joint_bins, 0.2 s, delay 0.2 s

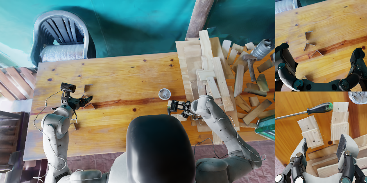R joints -70 -32 73 -117 -28 -39 82, 363 -264 100, 19 29 -94, 94 -32 9, 68. L joints 81 -51 -110 -126 35 -4 -74, 457 337 288, 79 -24 -57, -29 -96 1, 120. Camera 79 30 1180, 38 -2 -92, -8 -100 -2

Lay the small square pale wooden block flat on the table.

138 128 117 130 134 119 137 140 128 128 128 128 128 128 128 255
